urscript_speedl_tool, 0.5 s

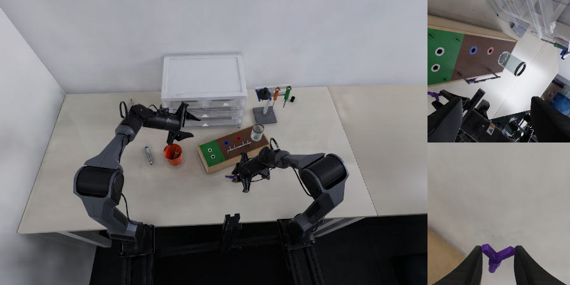R 101 950 380, -45 89 3, -1 3 -100, 27. L -70 758 502, 75 61 24, 39 -71 59, 60. Camera 990, 1 87 50, 100 -1 0

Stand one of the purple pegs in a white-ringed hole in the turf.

speedl(in_tool([-0.035, -0.012, -0.044, 0.24, -0.07, -0.34]), a=5) # right
rq_move(197) # right
speedl(in_tool([0.000, 0.000, 0.000, 0.00, 0.00, 0.00]), a=5) # left
rq_move(100) # left
